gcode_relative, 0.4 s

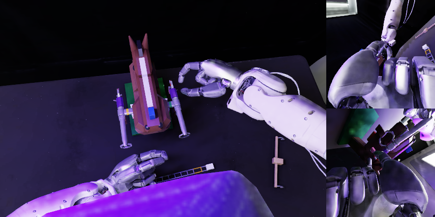R 543 -93 141, 0 82 -57, -100 -3 -5, 20, tips -47 -77 193, -44 -107 197, -27 -77 97, -7 -80 92, 12 -87 82. L 343 -11 133, 3 -88 47, 40 -42 -81, 16, tips -45 78 187, -43 107 192, -27 81 96, -7 82 90, 12 88 79. Camera 173 13 798, 42 -6 -91, -13 -99 0

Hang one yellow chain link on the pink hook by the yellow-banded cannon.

T1 G91 G1 X0.0 Y0.0 Z0.0 A0.0 B0.0 C0.0 S21.8
T2 G91 G1 X-11.5 Y18.8 Z-6.3 A12.4 B-10.4 C-3.1 S25.5
T2 M100 (thumb) -1.1 -2.3 0.9
T2 M100 (index) -1.1 2.9 1.1
